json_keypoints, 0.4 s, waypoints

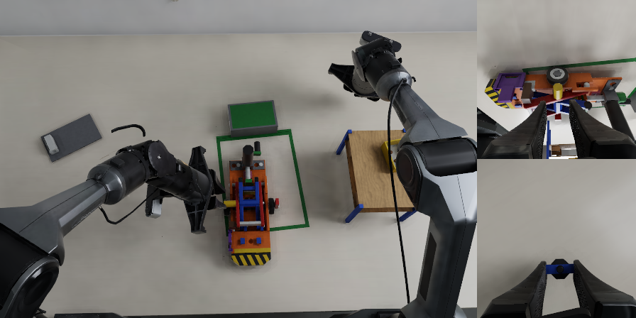R 520 -299 64, 31 -23 -92, -50 -86 5, 31. L 256 37 86, 1 -49 -87, 100 1 1, 27. Camera 3 3 850, 41 -1 -91, -2 -100 0
{"right": {"points": [483.3, -271.5, 174.7, 533.0, -276.6, 62.6, 507.1, -321.0, 65.0]}, "left": {"points": [255.1, 95.6, 191.3, 279.7, 37.3, 86.7, 232.9, 37.0, 86.3]}}

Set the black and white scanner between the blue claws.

{"right": {"points": [481.6, -284.4, 188.4, 517.5, -286.7, 73.5, 513.8, -306.4, 74.4]}, "left": {"points": [254.9, 94.6, 190.9, 280.4, 37.0, 86.1, 233.5, 36.4, 85.5]}}
